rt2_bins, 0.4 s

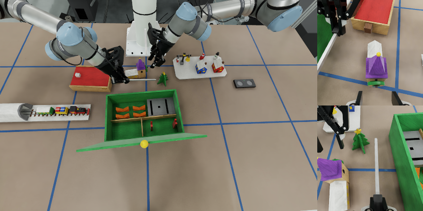R 379 -108 101, 0 47 -88, 100 -1 0, 17. L 260 27 93, 9 -49 -87, -98 -18 0, 55. Camera 804 7 707, -41 7 -91, 6 100 5

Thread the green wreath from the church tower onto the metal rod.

0 128 128 128 128 128 128 255 129 123 120 128 128 128 96
